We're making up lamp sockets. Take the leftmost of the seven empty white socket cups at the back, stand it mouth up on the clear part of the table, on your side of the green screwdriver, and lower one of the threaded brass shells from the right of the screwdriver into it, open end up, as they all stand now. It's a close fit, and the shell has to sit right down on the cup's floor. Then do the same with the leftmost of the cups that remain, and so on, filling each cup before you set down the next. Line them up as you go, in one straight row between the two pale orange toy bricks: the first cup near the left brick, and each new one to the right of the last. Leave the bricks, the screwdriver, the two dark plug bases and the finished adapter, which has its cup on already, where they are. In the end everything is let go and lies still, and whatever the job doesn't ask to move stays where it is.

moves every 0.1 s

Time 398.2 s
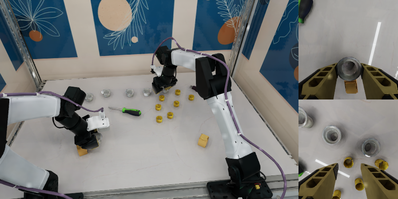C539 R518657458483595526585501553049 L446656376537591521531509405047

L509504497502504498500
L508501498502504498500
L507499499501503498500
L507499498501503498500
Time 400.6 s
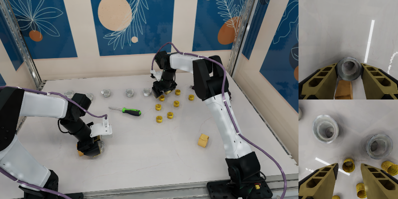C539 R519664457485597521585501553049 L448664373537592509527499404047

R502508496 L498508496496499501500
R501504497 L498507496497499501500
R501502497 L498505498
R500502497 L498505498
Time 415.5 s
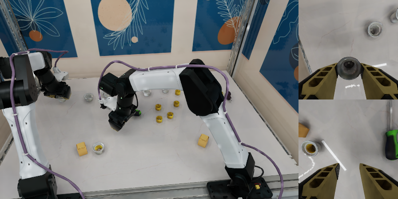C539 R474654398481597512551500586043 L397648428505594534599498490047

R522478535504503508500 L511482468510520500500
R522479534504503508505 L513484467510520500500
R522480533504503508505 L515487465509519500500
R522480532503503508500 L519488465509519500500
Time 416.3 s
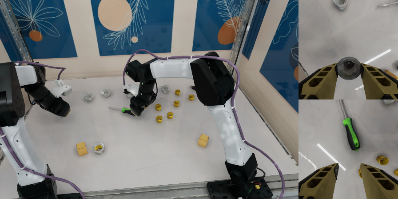C539 R495654419483597515563499578047 L406648403516593534591499459047

R522483532504502508500 L533493470508520499500
R522486532504502507500 L537494472507520499500
R521490532504502507500 L542496472507520498500
R519497531504503507500 L544496474506520498500
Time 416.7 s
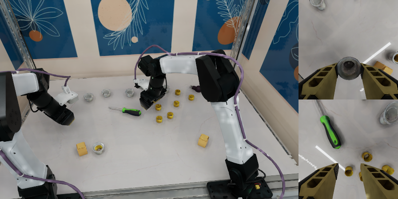C539 R505654429484597517568499573047 L415648393521592532583501444047

R518503532504503507500 L544497475506519498500
R515510529504502506500 L545497478506519498500
R513517525503501505500 L546499478505518497500
R508520518501499504500 L547499480505518497500
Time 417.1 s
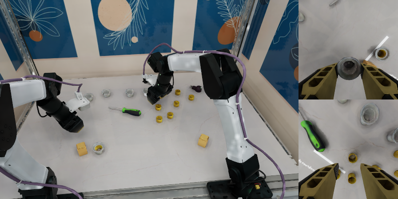C539 R512655437483596521572498569047 L427649387526592529571502430047

R505519513500498504500 L547499481505517497500
R500512508501497504500 L547499482505517497500
R497506506502497504500 L545499484505515497500
R495504503501497504500 L544501485504514497500
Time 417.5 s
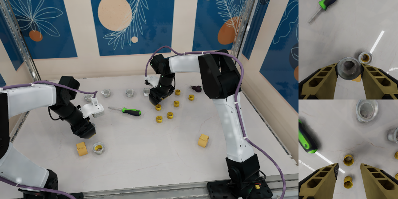C539 R514658439483596521572498569047 L442649382532592524556503417047

R495504502501497504500 L543503486504513497500
R496504502501498504500 L540504488504512497500
R496504502501498504500 L534505490504510498500
R497503502500498504500 L527506493504507498500
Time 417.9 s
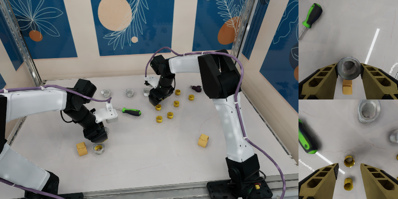C539 R513659439482596521572499570047 L454650378537591521543503410047

R498500502501499503500 L521510495503505499500
R499499502 L515512496502504499500
L512512497502503499500
L509510497502502499500
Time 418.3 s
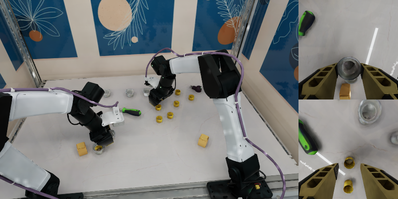C539 R513660440479595521571500571047 L460653377539590519537504407047

R500498500 L509509497502502499500
R500498500 L506507497
R500498500 L505508497
R500498500 L505508497
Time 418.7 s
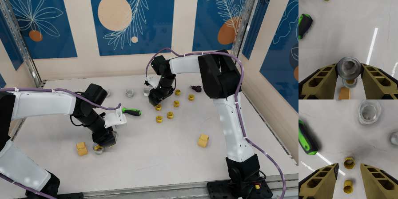C539 R512660440479595521571500571047 L462654377539590519535505406047

R500498500 L506510496
R500498500 L504508496
L502506497
L500504498
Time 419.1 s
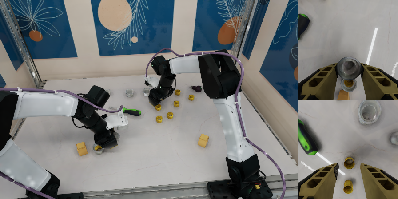C539 R512660440479595521571500571047 L464656377539590519535505406047

R500498500 L500504498
L500504497
L500504497
L500502498
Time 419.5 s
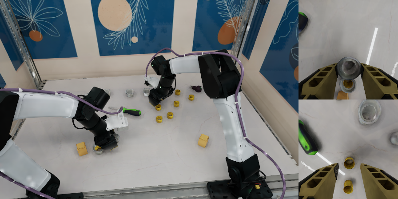C539 R512660440479595521571500571047 L464657376539590519535504407047

hold
L501498501
L500498501
L500498500
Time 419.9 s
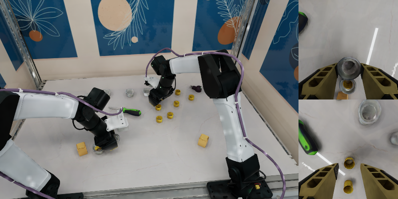C539 R512660440479595521571500571047 L464657376539590519535505407047

L500497500
L500497500
L500498500
hold
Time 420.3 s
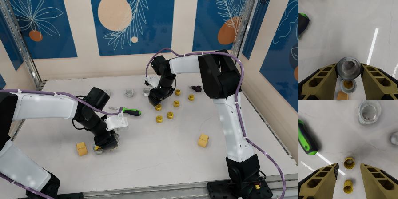C539 R512660440479595521571500571047 L464657376540590520536505407047

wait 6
R501505499498500499500 L498507497497500502500
R502511498497500498500 L497512495495500503500
R502512498497500498500 L497513494495500503500
R502515497496500498500 L496517493494500504500
R502518496496500497500 L496519493493500504500
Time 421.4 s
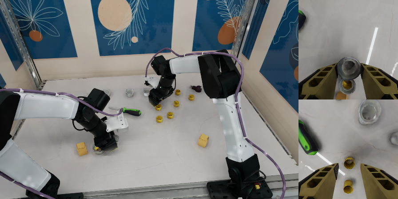C539 R512660440479595521571500571047 L463658375538591518535504407047

R502520496495500497500 L496518493493500504500
R503521496495500497500 L497515495494500503500
R503522496495500497500 L497513495495500503500
R503522496495500497500 L497514495494500503500
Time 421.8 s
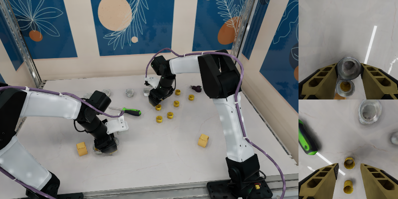C539 R513660440479595521571500571047 L463661374536592515535501406047

R503523496495500497500 L497515494494500503500
R503522496495500497500 L497514494494500503500
R503522496495500497500 L497512495495500503500
R502521496495500497500 L498510496496500502500
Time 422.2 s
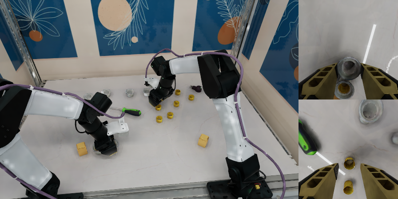C539 R513661440479596521571500571047 L462663374535593512535499406047

R502520496495500497500 L498509496497500502500
R502520496495500497500 L498508497497500502500
R503519496495500497500 L498507497497500502500
R502516497496500498500 L499507498497500501500
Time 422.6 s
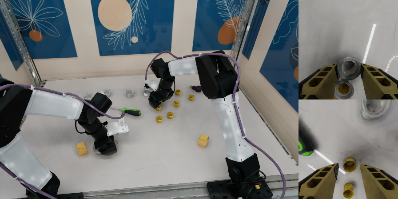C539 R513665439481597518571501571047 L462664373535593512535499407047

R501508499 L499507497497500501500
L499505498
R499498501 L500502499
hold
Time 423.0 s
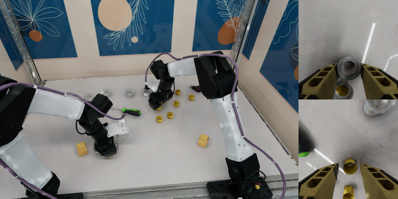C539 R513666439481597517571501571047 L462665373534594510535497407047

hold
hold
R500499500500500500474 L500500500500500500521
R500499500500500500474 L500500500500500500521
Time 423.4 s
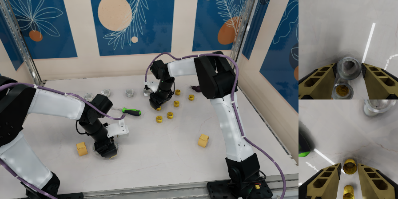C539 R513666439481597517571501571031 L462665373534594510535497407061

R500499500500500500486 L500500500500500500512
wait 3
R500494501501500501506 L501494502502500499500
R499489502503500501500 L502489504504500498500
R498476503505499503500 L503477507507498497500
R497464505507499504500 L505466511509496495500
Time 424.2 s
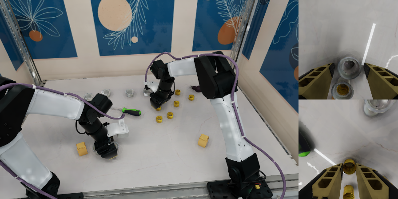C539 R513666439481597517571501571026 L462663373535593512536499407067

R492453500507497504500 L500460519508491496500
R487442495506496504500 L494460525504486498500
R480441485506494504500 L485470532501483500500
R476447475505493503500 L477479536500481501500
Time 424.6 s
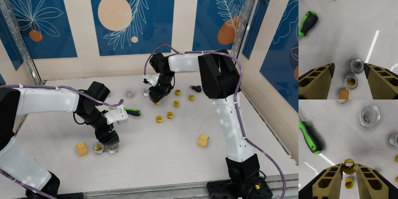C539 R510655438479596520569500572026 L462653382537590522546503411067

R473460464503492502500 L472490536498480501500
R474469461502492502500 L472497535497480502500
R476477462501494502500 L473497536497480501500
R479483461501495501500 L474495538498480501500
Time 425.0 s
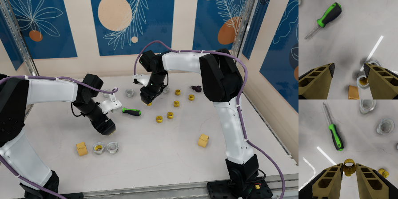C539 R500649428476595518561501579026 L455653392532591527562501422067

R479486460501496501500 L474493539499480500500
R479488459501496501500 L474494539499480501500
R479487460502496501500 L473495538499480501500
R480486463502497501500 L473495539499480501500
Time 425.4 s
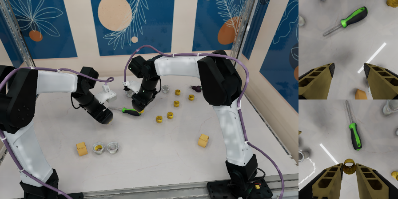C539 R491649415475596514555502583026 L449652405527591531576500435067

R480485464503497502500 L472495538499480501500
R480486464503497502500 L472495538499480500500
R481486464503497501500 L472496538499480500500
R480486466503497502500 L471496537498479500500
